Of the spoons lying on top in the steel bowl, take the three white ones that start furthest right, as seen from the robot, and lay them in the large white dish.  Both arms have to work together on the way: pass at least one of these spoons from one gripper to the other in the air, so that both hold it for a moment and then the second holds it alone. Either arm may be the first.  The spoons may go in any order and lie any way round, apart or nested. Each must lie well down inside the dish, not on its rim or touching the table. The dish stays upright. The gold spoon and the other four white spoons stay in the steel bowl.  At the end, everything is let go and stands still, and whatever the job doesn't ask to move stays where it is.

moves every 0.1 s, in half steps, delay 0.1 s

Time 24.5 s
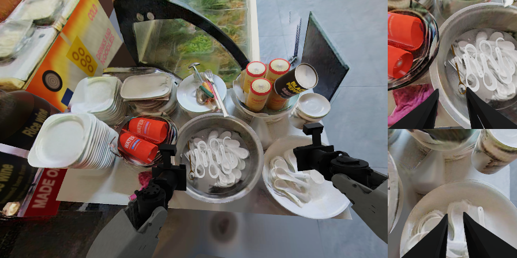C563 R568650294497583556600498509024e624582173 L468642282507580560599499489042e409604156 E500549

R418484502
R420484501
R418488502502498504500
R416490502
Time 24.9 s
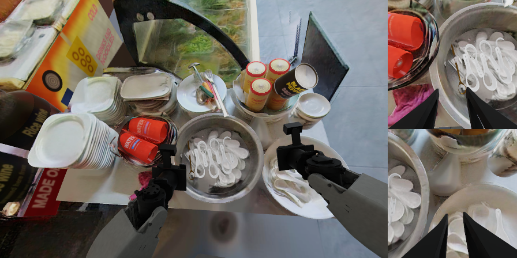C563 R554649295496583556599498510024e617585176 L468642282507580560599499489042e409604156 E500549

R420492501502496502500
R418496502
R418500502
R422502503502496502500
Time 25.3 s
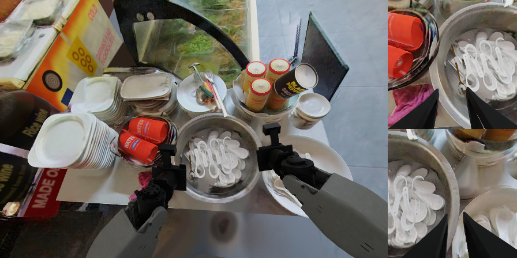C563 R539648295494582557599499512024e609588180 L468642282507580560599499489042e409604156 E500549

R420502503
R422504503502496500500
R424502505
R420506507504496502500
